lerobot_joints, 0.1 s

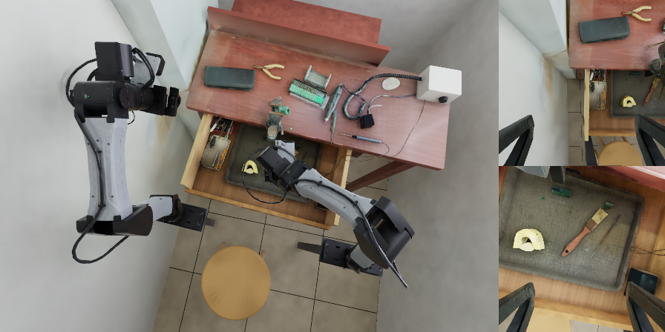R joints 59 105 67 -40 19 42, 235 -22 60, 39 1 -92, 24 -97 9, 84. L joints 13 77 99 -83 7 10, 277 355 328, 50 -1 -86, 1 -100 2, 98. Camera -6 45 962, 24 6 -97, 23 -97 0
{"right_j1.pos": 59.4, "right_j2.pos": 104.8, "right_j3.pos": 67.5, "right_j4.pos": -40.4, "right_j5.pos": 19.4, "right_j6.pos": 42.5, "right_grip.pos": 86, "left_j1.pos": 13.4, "left_j2.pos": 76.6, "left_j3.pos": 98.7, "left_j4.pos": -82.9, "left_j5.pos": 7.2, "left_j6.pos": 10.2, "left_grip.pos": 100}

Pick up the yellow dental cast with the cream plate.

{"right_j1.pos": 62.6, "right_j2.pos": 112.7, "right_j3.pos": 73.0, "right_j4.pos": -36.8, "right_j5.pos": 21.9, "right_j6.pos": 45.8, "right_grip.pos": 84, "left_j1.pos": 13.4, "left_j2.pos": 76.6, "left_j3.pos": 98.7, "left_j4.pos": -82.9, "left_j5.pos": 7.2, "left_j6.pos": 10.2, "left_grip.pos": 100}
